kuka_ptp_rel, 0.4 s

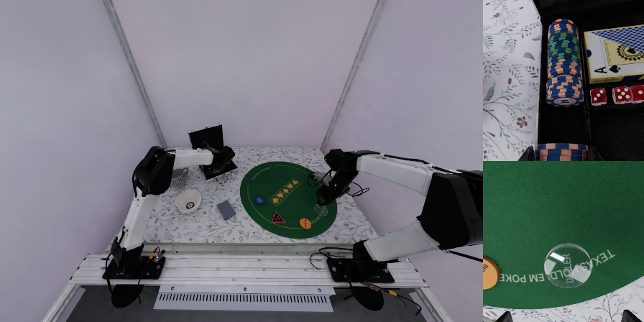R joints 8 81 57 -62 -3 -23, 239 -360 91, 6 4 -100, 51 -86 -1, 79. L joints -37 131 102 -47 -45 -55, 460 205 67, 57 46 -68, 48 -86 -18, 39. Camera -162 2 651, 77 2 -64, 1 -100 -1

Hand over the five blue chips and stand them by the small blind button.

R: GRIP(79.8)
L: PTP_REL {A1 0.07, A2 -0.12, A3 0.07, A4 -0.13, A5 0.31, A6 0.00}
L: GRIP(26.9)
